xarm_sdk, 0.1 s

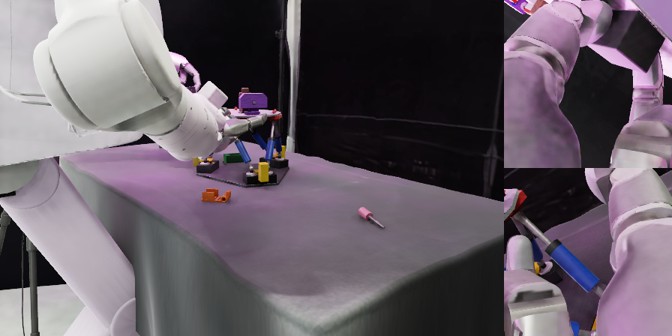R 349 -129 164, 93 2 36, -8 -97 25, 51, tips -56 -67 199, -53 -127 198, -27 -78 95, -8 -80 90, 11 -87 79. L 393 229 205, 12 -67 -73, 99 15 2, 22, tips -49 80 192, -48 113 193, -30 81 94, -8 84 90, 10 90 79. Camera -225 -891 267, 58 78 -22, 80 -60 0
right.set_servo_cartesian([349.1, -129.3, 164.0, 34.8, -64.2, 143.5])
right.set_gripper_position(453)
right.move_thumb(-56.0, -66.6, 198.7)
right.move_index(-52.7, -126.9, 197.8)
right.move_middle(-26.8, -78.5, 95.3)
right.move_ring(-7.6, -80.4, 89.6)
right.move_little(11.1, -87.3, 79.4)
left.set_servo_cartesian([393.4, 229.2, 204.9, 178.1, 42.7, 97.5])
left.set_gripper_position(198)
left.move_thumb(-48.6, 79.6, 192.1)
left.move_index(-48.5, 112.6, 192.9)
left.move_middle(-29.5, 81.1, 93.9)
left.move_ring(-7.7, 83.8, 90.0)
left.move_little(9.9, 89.6, 79.0)

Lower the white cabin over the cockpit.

right.set_servo_cartesian([349.0, -129.2, 163.9, 34.8, -64.2, 143.5])
right.set_gripper_position(481)
right.move_thumb(-55.9, -66.7, 198.7)
right.move_index(-52.5, -126.3, 197.8)
left.set_servo_cartesian([399.5, 182.2, 267.5, 174.4, 41.7, 91.5])
left.set_gripper_position(0)
left.move_thumb(-48.9, 79.0, 192.3)
left.move_index(-48.5, 112.8, 193.0)
